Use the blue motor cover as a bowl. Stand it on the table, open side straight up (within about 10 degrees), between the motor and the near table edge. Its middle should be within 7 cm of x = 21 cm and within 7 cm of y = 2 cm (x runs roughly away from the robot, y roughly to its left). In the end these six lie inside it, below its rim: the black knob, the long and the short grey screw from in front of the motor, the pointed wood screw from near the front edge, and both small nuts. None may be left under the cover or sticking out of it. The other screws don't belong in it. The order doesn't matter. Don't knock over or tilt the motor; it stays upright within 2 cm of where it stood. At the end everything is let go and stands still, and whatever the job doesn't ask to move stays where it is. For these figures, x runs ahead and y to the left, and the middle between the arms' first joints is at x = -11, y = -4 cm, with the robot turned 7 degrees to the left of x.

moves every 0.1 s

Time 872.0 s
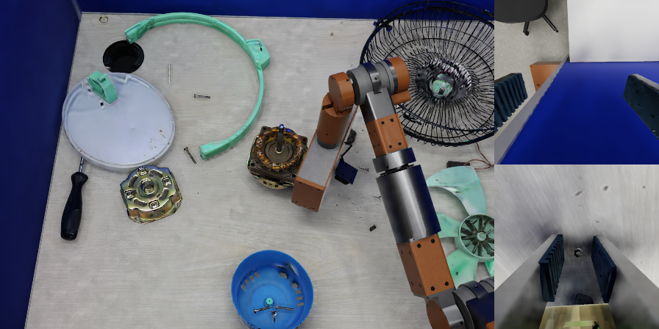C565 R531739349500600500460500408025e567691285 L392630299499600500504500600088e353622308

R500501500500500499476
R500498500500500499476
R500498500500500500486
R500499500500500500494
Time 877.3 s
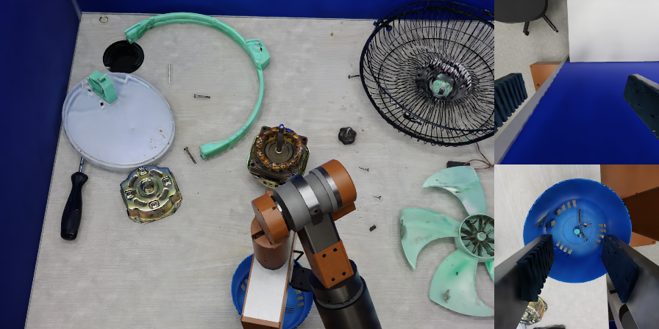C565 R512712299505600502480503402042e546694260 L392630299499600500504500600088e353622308

R499496501
hold
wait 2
R501500505e501500502
R505503519500501499500e502497508
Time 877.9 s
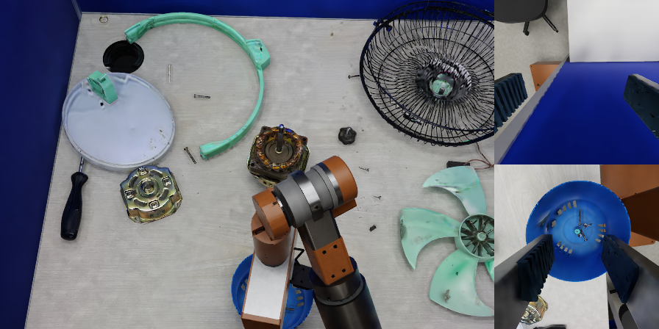C565 R512712300506600501480502402042e545693262 L392630299499600500504500600088e353622308

R510507538500503498500e503494516
R517509553500504497500e504491524
R523509564500504497500e505487530
R528510570500503496500e506483535
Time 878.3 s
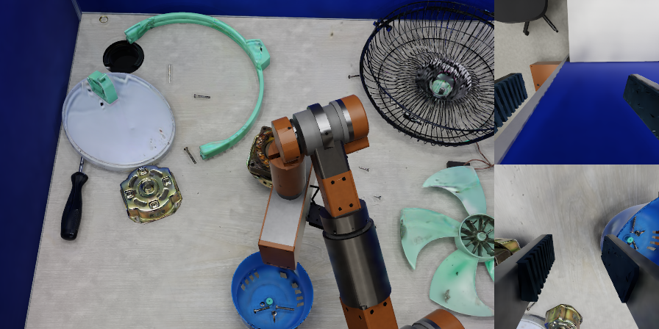C565 R521716325510599501475504403042e547688272 L392630299499600500504500600088e353622308

R532510571499502496500e506480537
R534509569499501497500e507477537
R533508564498499498500e507475536
R530506556498497499500e507473534
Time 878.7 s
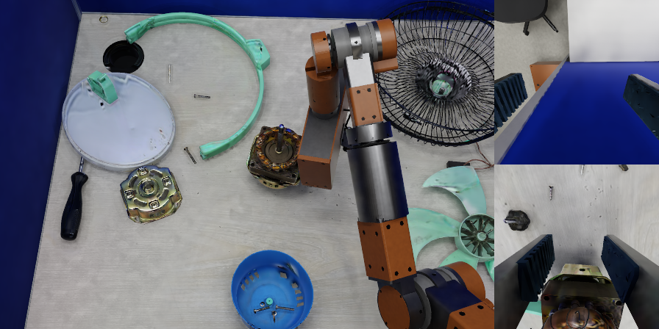C565 R536721354515599499476503403042e550678288 L392630299499600500504500600088e353622308

R526504549498496500500e508474531
R519503540498495501500e507475527
R513501530499495501500e505479521
R508500521499495501500e504484515
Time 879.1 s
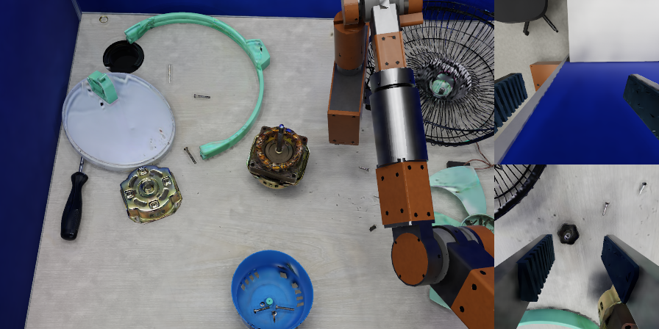C565 R544722369514599498483501401042e553669298 L392630299499600500504500600088e353622308

R503500512499497501500e503489509
R501500504e501496503
hold
hold
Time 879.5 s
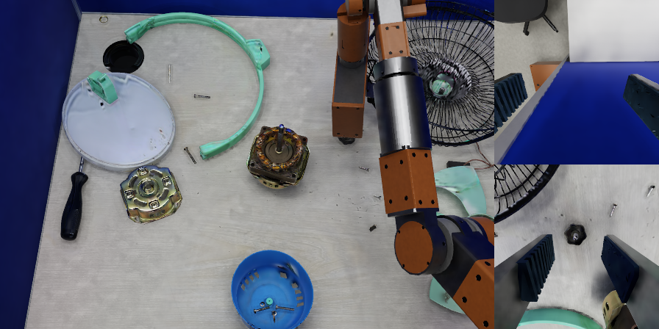C565 R545722371513599498485500401042e554667300 L392630299499600500504500600088e353622308

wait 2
R500505501
R500511501
R500512500
R500512500
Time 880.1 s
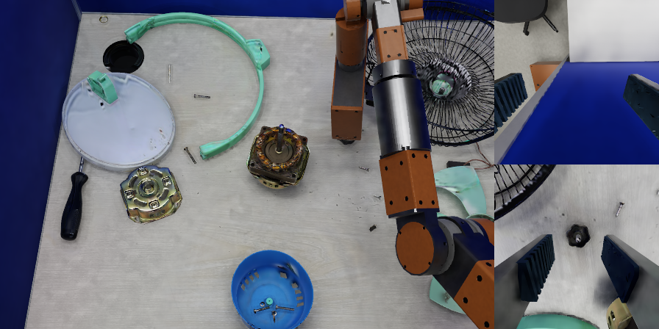C565 R545726372514599498485500401042e554667300 L392630299499600500504500600088e353622308

R501513501500500499500
R501513501
R501512500
R501511500
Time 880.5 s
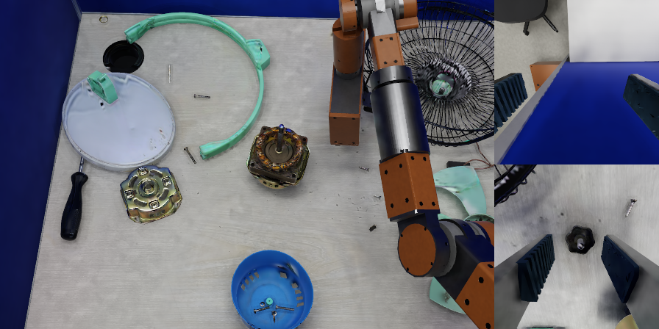C565 R545731373514599498486500401042e555668300 L392630299499600500504500600088e353622308

R501508500
R501507500500500500508
R501508500501500500508
R501507499
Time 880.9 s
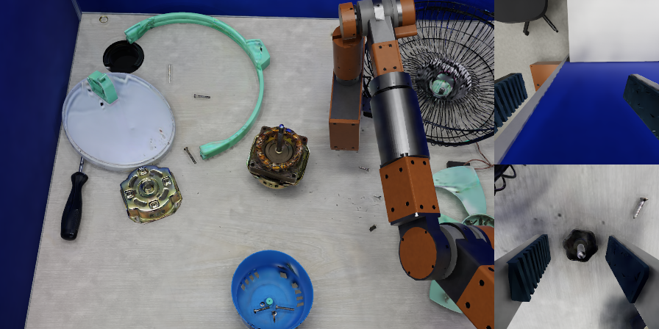C565 R546735372514599499486501401050e556670299 L392630299499600500504500600088e353622308

R501507499e506504501
R501506500e507503502
R503506500
R501504500
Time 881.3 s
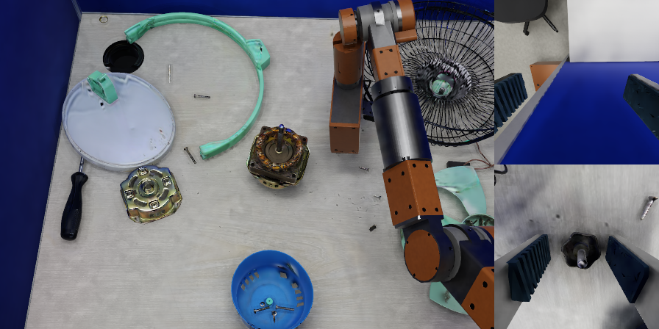C565 R546737372514599499486501401050e557671299 L392630299499600500504500600088e353622308

R501502500499500500460
R500501500500500500460
R500501500500501500461
R500501500500501500471
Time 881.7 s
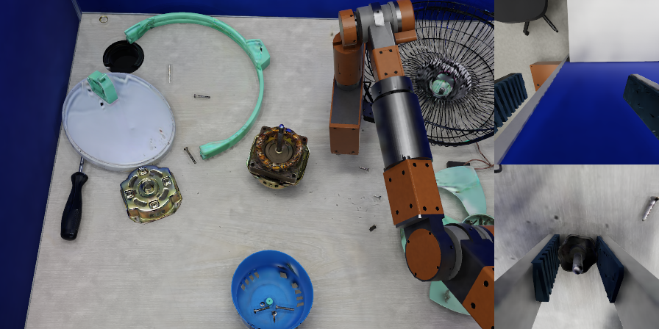C565 R547738372515599498485501401030e558671299 L392630299499600500504500600088e353622308

R500495500500500500471
R499490500500500500471
R498489501
R498489501
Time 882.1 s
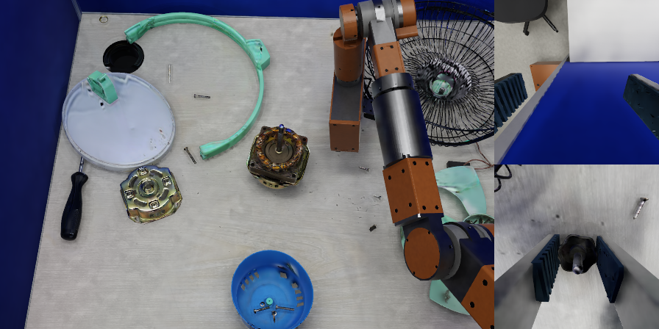C565 R546735372514599498485500401030e557670299 L392630299499600500504500600088e353622308

R499494500
hold
hold
hold
R500500499e500501499
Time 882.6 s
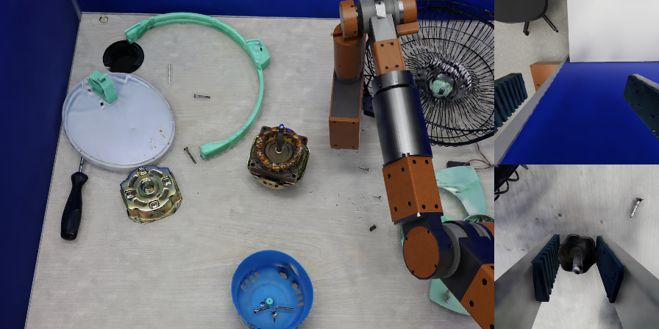C565 R546733372514599499485501401030e557670299 L392630299499600500504500600088e353622308

R499498494e499505496
R497496488500501500490e497510491
R494495482500502500490e495514486
R491492475e494518481
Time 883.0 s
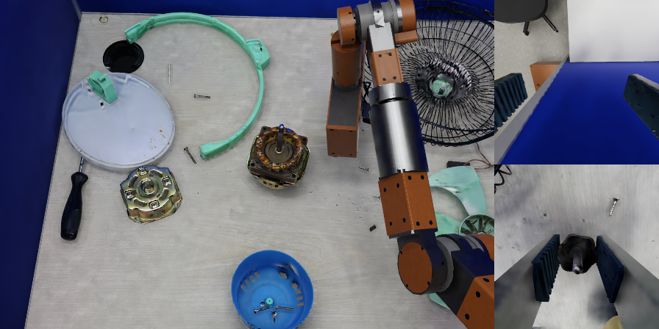C565 R544731366514599498483501401030e555675295 L392630299499600500504500600088e353622308

R488490468501501501490e494522476
R484488463502500502490e493523472
R480487456502499503490e493523470
R477485450501498504490e493522468
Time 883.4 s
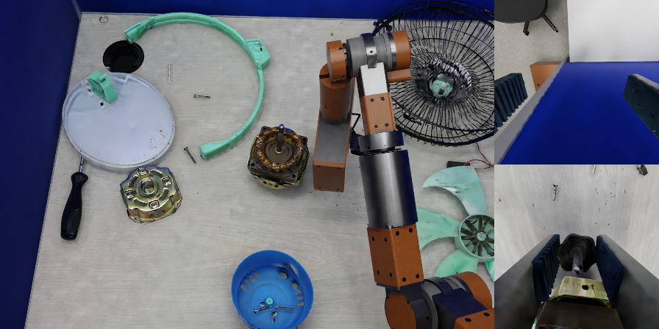C565 R536724349511599500484502401030e552684283 L392630299499600500504500600088e353622308

R476483446501496504490e492519468
R474482442501495505490e493518466
R475482440501494505490e493516467
R478482440501494505490e494514468
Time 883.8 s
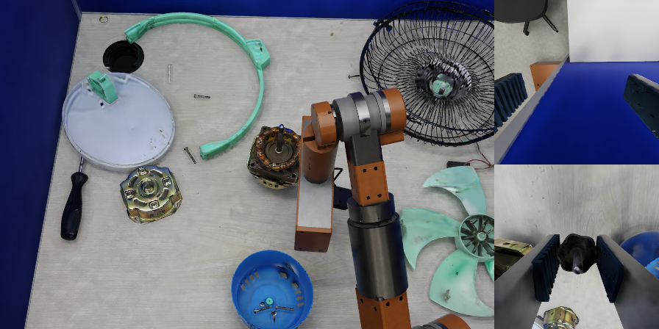C565 R525716324503600502491503400030e549691270 L392630299499600500504500600088e353622308

R481483443500494506490e495511470
R485486449500494505490e495509474
R489488457501494504490e497507478
R492491468500496503490e498505484
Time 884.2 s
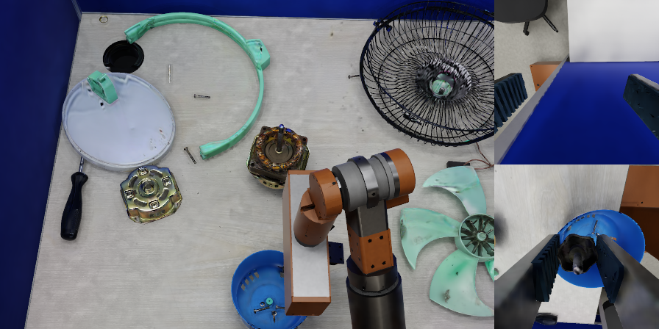C565 R518710304496600503500503400030e547695260 L392630299499600500504500600088e353622308

R496495482500498502490e498502491
R499498494e500501496
hold
hold
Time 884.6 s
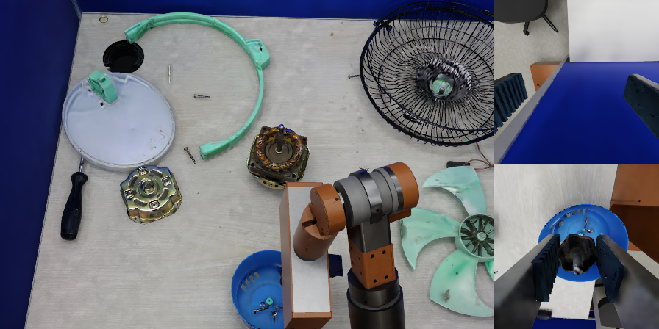C565 R517709301495600503501503400030e547696257 L392630299499600500504500600088e353622308

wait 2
R494514501500495498490e505504497
R483546500500485496490e517514491
R478571491498479495490e526520485
R485562486497484496490e522516487
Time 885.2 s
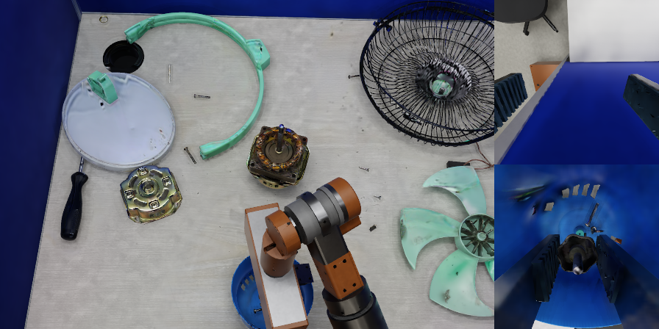C565 R510729299499600501523501403030e553700254 L392630299499600500504500600088e353622308

R496527491498494498490e510507494
R501505498
hold
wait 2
R500499500500500500514
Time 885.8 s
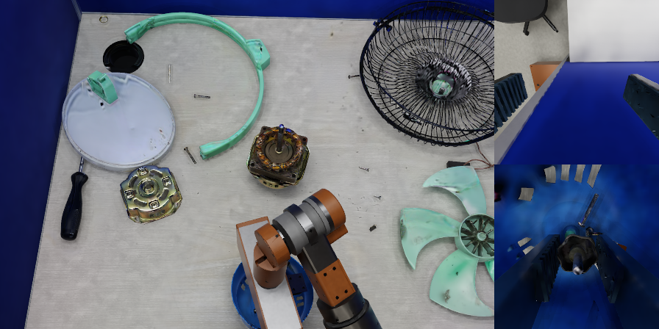C565 R509734298500600500526500403031e555702252 L392630299499600500504500600088e353622308

R500497500500500500511
R500498500500500500507
hold
hold
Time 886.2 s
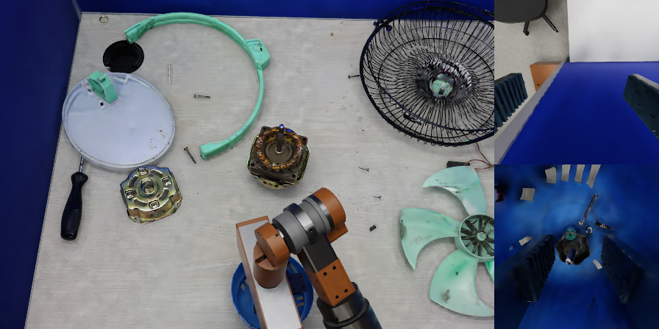C565 R509733297500600500526500404041e555702253 L392630299499600500504500600088e353622308

hold
R501483505503500501500e497497506
R505445514508501505500e491489520
R508422516511502508500e487483529
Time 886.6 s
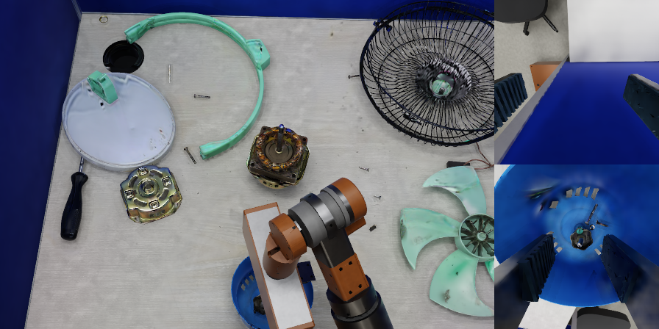C565 R511718300495600507525508403041e553699257 L392630299499600500504500600088e353622308

R507439511509502506500e489485524
R502475505504501503500e495493511
R500495501
hold
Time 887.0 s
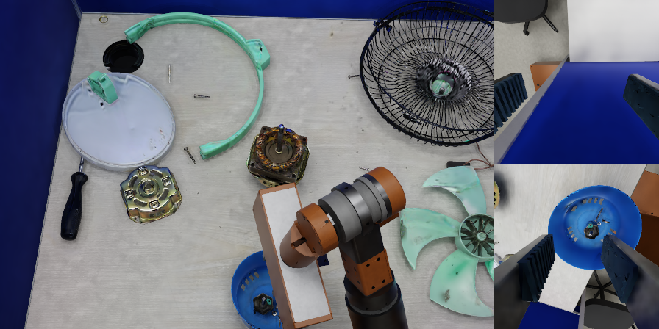C565 R512706303492599513523515404041e551696262 L392630299499600500504500600088e353622308

hold
hold
hold
hold
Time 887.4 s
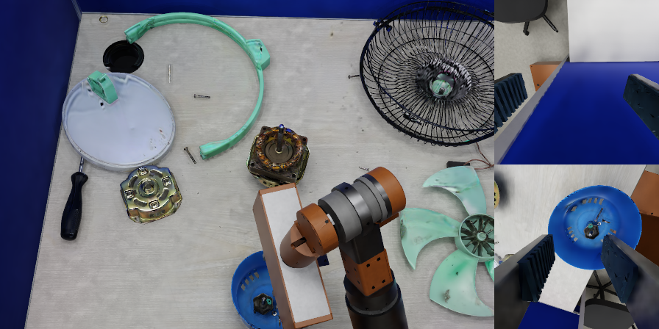C565 R512706303492599513523515404041e551696262 L392630299499600500504500600088e353622308

hold
hold
hold
hold
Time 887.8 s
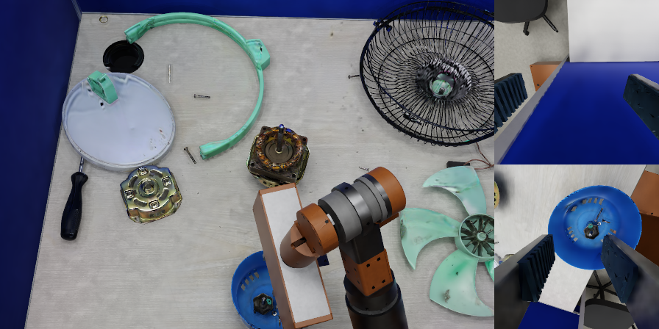C565 R512707303492599513523515404041e551696262 L392630299499600500504500600088e353622308

hold
hold
hold
hold
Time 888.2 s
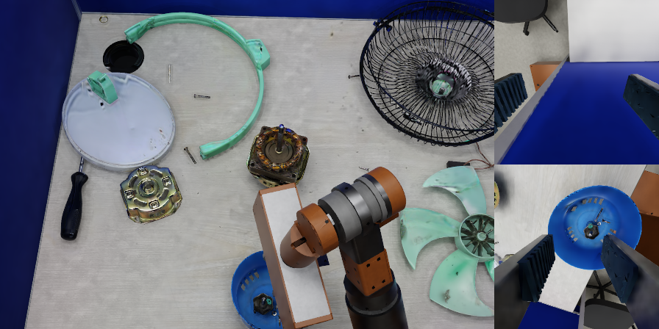C565 R512707303492599513523515404041e551696262 L392630299499600500504500600088e353622308

done
